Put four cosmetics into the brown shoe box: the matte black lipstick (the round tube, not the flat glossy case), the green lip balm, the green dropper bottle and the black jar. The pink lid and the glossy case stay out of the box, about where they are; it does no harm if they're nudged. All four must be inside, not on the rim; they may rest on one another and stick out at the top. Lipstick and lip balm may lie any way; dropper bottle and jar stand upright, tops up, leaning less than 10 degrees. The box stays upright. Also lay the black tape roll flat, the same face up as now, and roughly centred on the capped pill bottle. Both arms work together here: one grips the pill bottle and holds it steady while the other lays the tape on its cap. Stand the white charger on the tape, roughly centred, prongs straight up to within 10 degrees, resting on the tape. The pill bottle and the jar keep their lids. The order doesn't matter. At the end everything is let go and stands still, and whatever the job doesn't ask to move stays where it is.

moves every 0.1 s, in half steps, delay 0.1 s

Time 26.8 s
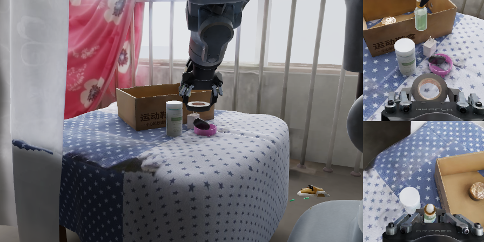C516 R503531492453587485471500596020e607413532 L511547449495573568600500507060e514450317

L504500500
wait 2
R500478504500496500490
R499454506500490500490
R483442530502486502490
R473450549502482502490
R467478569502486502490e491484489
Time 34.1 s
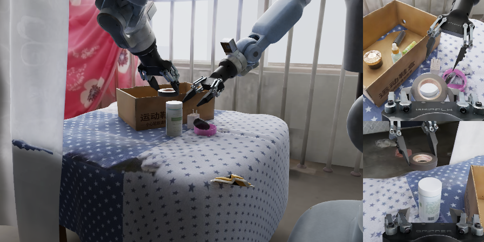C516 R505554486433551446437500578068e618453543 L492542471530573561590500457059e499448349

R450532462
R449532466
R459526473
R468518482
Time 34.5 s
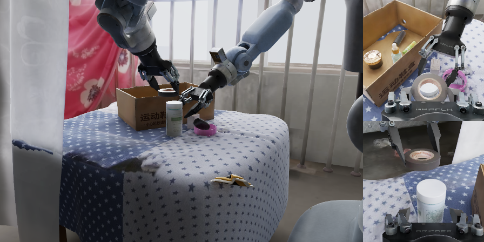C516 R496561478433551446437500578068e609460539 L492542471530573561590500457059e499448349

R483508492500502502469e493518493
R490502497500502502469e502512498
R498500502500502500477 L508504517
R498498502500500500489 L516506534
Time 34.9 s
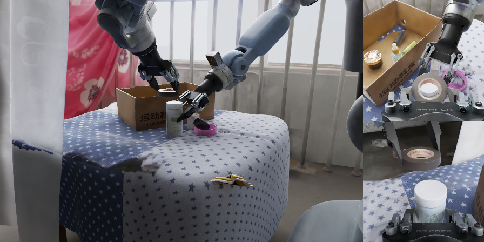C516 R493563476432550446438500578049e606463538 L491542472530573561590500457059e499448349

R498498502500500500489 L524514541
R498498502500500500489 L522520537
L514526522
L507530507
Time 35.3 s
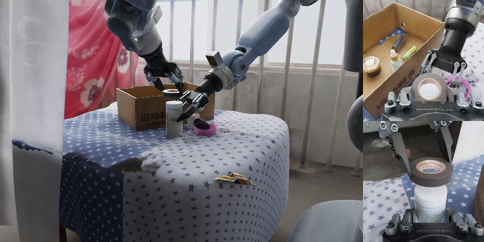C516 R493563477432550446438500578049e606463538 L495545479530573562590500456059e498449354

L502526500
L502524498
L504512498
L502508498
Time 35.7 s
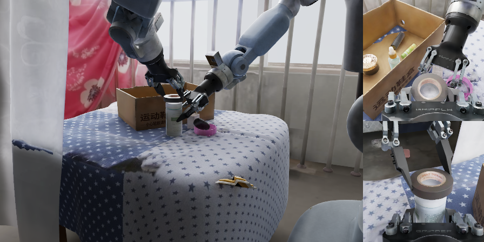C516 R493563477432550446438500578049e606463538 L495548479530573562590500457059e498451356

L502504498498500500520
L502504498498500500520
L504504498500502500516e500510498
L504504500e500510498
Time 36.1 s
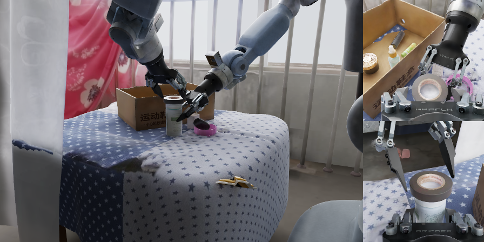C516 R493563477432550446438500578049e606463538 L495549479530573561590500456076e498451356

L497480490
L490456479
R500500500500500500521 L478448465
R500500500500500500521 L477456455
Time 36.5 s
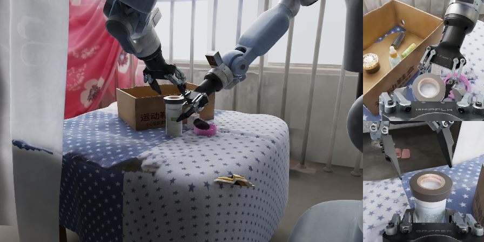C516 R493563477432550446438500578050e606463538 L494544476530573561590499456078e499450353

R500500500500500500518 L468474444
R500500500500500500506 L466488440
R515490512 L462496438e513510455
R530478523 L460496437e513514457
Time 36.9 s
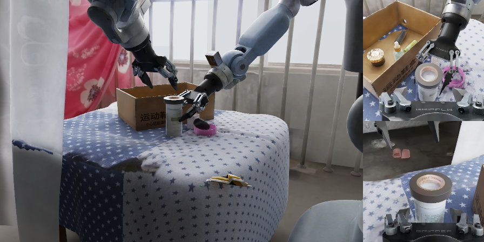C516 R493562477432550446438500578069e607463538 L488539465531573561590500456078e501447344

R535478528501512494500 L462494442
R534480520499524488500 L462496440
R533478508500530484500 L464496446
R531474507500530484500 L467496452
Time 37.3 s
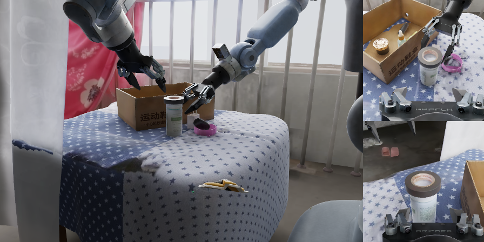C516 R498558484429554456449502586069e616458541 L481538453531573561590500456078e503448337

R530470503500530484500e547488511 L483498474
R525470507500532484500e543494509 L493500489
R524468503498532486496
R526470503499532486500
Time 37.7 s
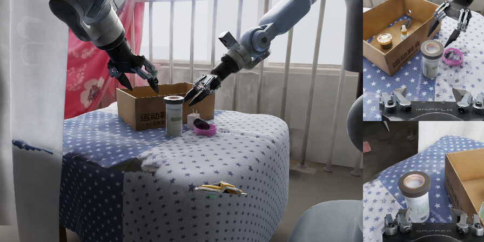C516 R504553488427563474472507596069e624455544 L477538449530573562590500456078e504448335

R523472507499532486495
R524474503499530486500
R521482506500530484500
R518486504502532484500
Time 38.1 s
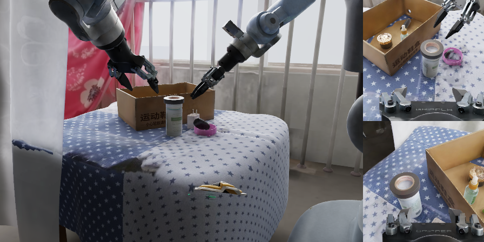C516 R508548491430571492497509600064e626453544 L477538449530573561590500456078e504448335

R512492501501532486500e474518495
R512498497499530486500e469524493
R512510499500532484500
R508514499499532486500
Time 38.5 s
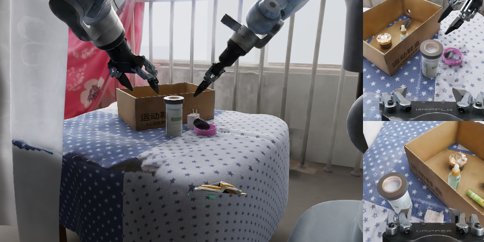C516 R512548494439579509523507597064e621455543 L478538449530573561590500456078e504448334

R504518498499530486500
R504522502501526488500
R500518500501520490500
R502520498501516492500
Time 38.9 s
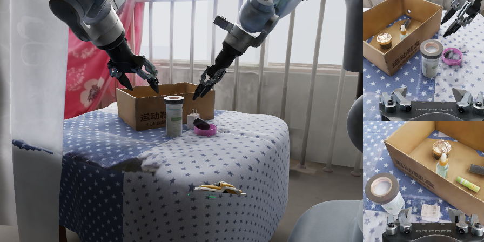C516 R513551494450584520543504590064e611459540 L478538449530573561590500456078e504448334

R498516500501514494500e475522487
R502518498501512492500
R502518500501514494500
R500512498500508496500
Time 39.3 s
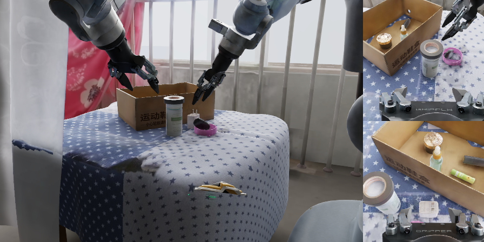C516 R513554494456586526552501585064e606462537 L478538449530573561590500456078e504448334

R500506498
hold
hold
hold
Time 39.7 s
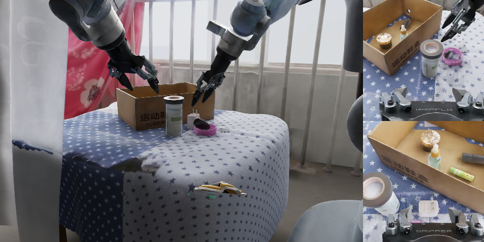C516 R513555494458587527554500584064e604463536 L478538449530573561590500456078e504448334

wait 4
R498518502
R494534503
R491550507
R489556509
R491552511
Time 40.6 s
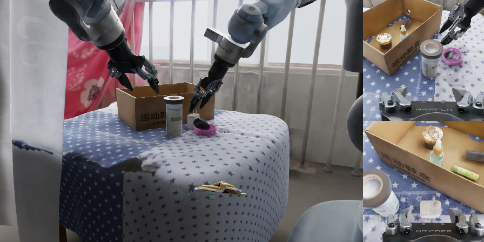C516 R511561495458587526553500585064e602465535 L478538449530573561590500456078e504448334

R493548509
R493536507
R497530506
R499518506500502500465
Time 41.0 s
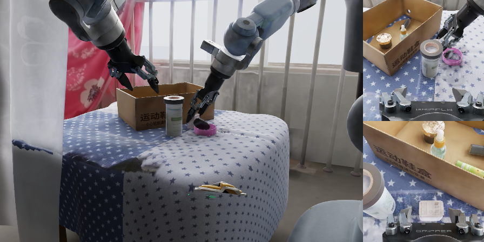C516 R509569496458587527554500584064e601469534 L478538449530573561590500456078e504448334

R502510502500502500465
R500504500500500500474
R502504498500500500489
R502504500500500500489
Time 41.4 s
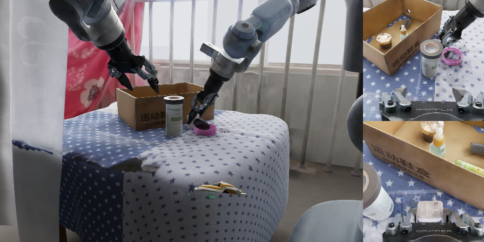C516 R508570496458587527554500584041e601469533 L478538449530573561590500456078e504448334

R502502500500500500489
R504482498
R506462497
R502426496500494500490
R500402496500488502490
R491388491500486504490e526462521
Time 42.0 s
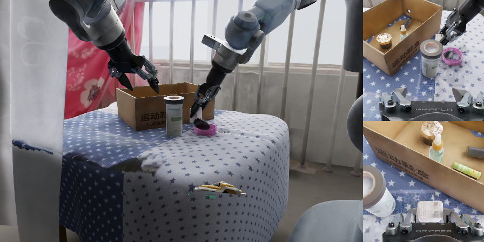C516 R510562496459587526552500585041e602466535 L478538449530573561590500456078e504448334

R488390483500484502490e519464514
R469402471500484502490
R455412467500486502490
R457436469500490502490
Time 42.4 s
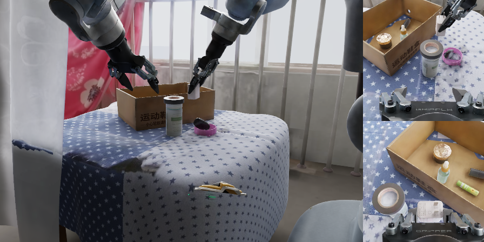C516 R507543492456588521543500590041e604458537 L478538449530573561590500456078e504448334

R462450480502494504490
R481476492
R490488497
R498496502
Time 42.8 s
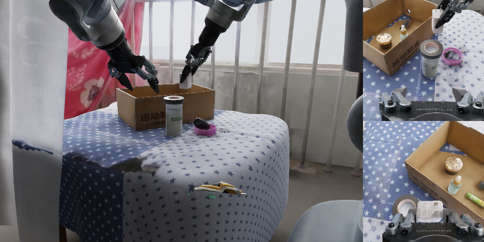C516 R502536488454587519539500592041e600455536 L478538449530573561590500456078e504448334

R498496502
R498496502
R498496502
R498496502
R498496502
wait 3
R486500484
R471504467
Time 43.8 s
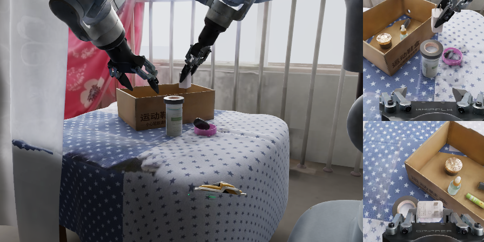C516 R501535488454587520539500592041e599455535 L478538449530573561590500456078e504448334

R461506452
R461512454
R473522471
R489534487e481500486
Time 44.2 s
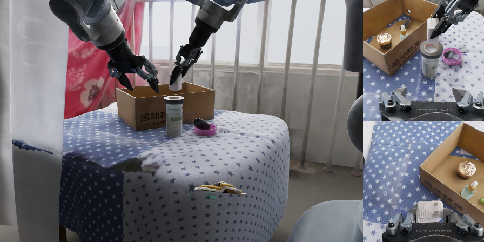C516 R494536480454586519539500592041e590456530 L478538449530573561590500456078e504448334

R500534498e490494495
R502526498
R500512500
R502506498
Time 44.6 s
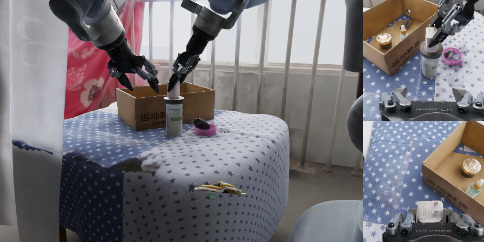C516 R493541479454586520539500592041e588456529 L478538449530573561590500456078e504448334

R502506496500500498518
R502506496500498498518
R502506498500498500515e498486500
R504504500498500500505e498486500
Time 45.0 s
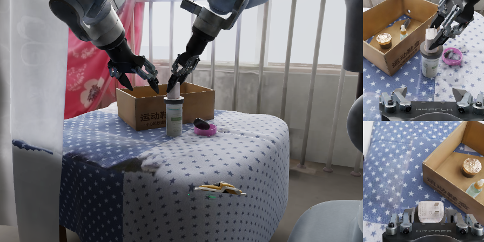C516 R493541479454587519539500592055e588456528 L478538449530573561590500456078e504448334

R510480497
R513460493
R517428488
R524414486
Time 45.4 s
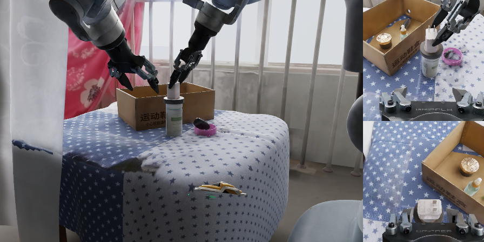C516 R495536478455587519539500592057e588452529 L478538449530573561590500456078e504448334

R518422486
R513442489e506448503
R509472495e502462500
R502488500
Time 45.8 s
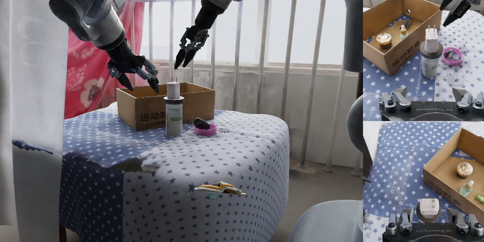C516 R498523476454587519539501592057e590445531 L478538449530573561590500456078e504448334

R504504500
hold
hold
hold
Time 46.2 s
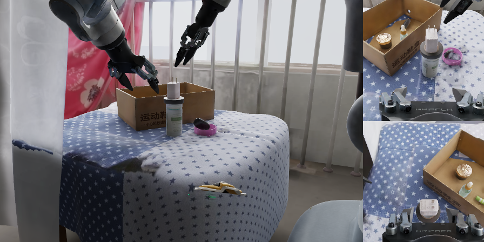C516 R499523476454587519539500592057e590443531 L478538449530573561590500456078e504448334

hold
hold
hold
hold
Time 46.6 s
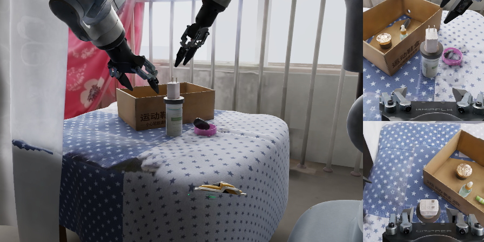C516 R499523476454587519539500592057e590443531 L478538449530573561590500456078e504448334

hold
hold
hold
hold
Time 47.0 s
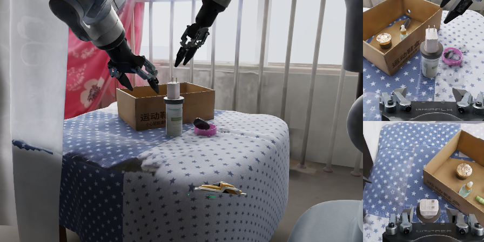C516 R499523476454587519539500592057e590443531 L478538449530573561590500456078e504448334

hold
hold
hold
hold
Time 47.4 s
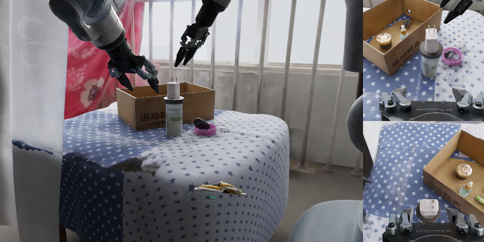C516 R499523476454587519539500592057e590443531 L478538449530573561590500456078e504448334

done
